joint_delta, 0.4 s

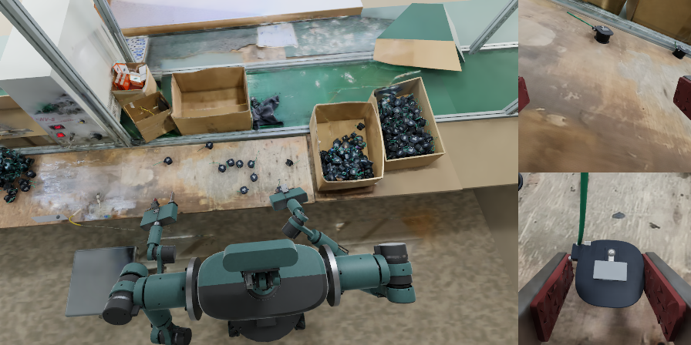R joints 102 -102 37 101 -24 -84 -142, 399 -128 38, 66 15 -74, 20 -98 -1, 38. L joints -51 -98 106 -141 22 36 -25, 400 413 77, 93 -1 -37, 12 -94 31, 86. Camera -18 -1 1257, 39 -2 -92, -9 -100 -1

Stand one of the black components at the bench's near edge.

R492508498480494525513479 L499503498497498502499500
